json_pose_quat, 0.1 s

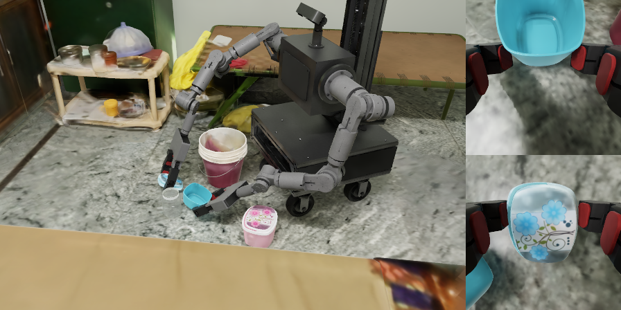R 664 -256 58, 42 4 -91, -8 -99 -8, 102. L 519 -40 37, 39 -66 -64, -86 -51 0, 80. Camera 911 1474 1402, -28 -78 -56, -94 34 0
{"right": {"position": [0.664, -0.256, 0.058], "rotation": [0.031, -0.975, 0.050, -0.214], "gripper": 0.102}, "left": {"position": [0.519, -0.040, 0.037], "rotation": [0.210, 0.787, -0.449, 0.367], "gripper": 0.080}}

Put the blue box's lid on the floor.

{"right": {"position": [0.661, -0.260, 0.044], "rotation": [0.026, -0.975, 0.011, -0.222], "gripper": 0.082}, "left": {"position": [0.516, -0.038, 0.033], "rotation": [0.210, 0.788, -0.447, 0.367], "gripper": 0.066}}
